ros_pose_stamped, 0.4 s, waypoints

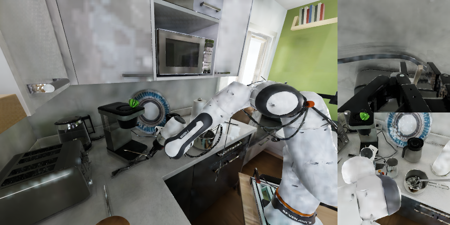R 718 49 40, 57 8 -82, -14 99 0, 31. Camera 344 536 564, 40 -84 -35, -90 -43 0
pose: {position: {x: 0.7183, y: 0.0492, z: 0.0401}, orientation: {x: -0.068, y: 0.952, z: 0.023, w: 0.298}}
gripper: {position: 0.0315}

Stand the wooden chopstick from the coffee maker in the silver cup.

pose: {position: {x: 0.7175, y: 0.0510, z: 0.0401}, orientation: {x: -0.068, y: 0.952, z: 0.023, w: 0.298}}
gripper: {position: 0.0000}
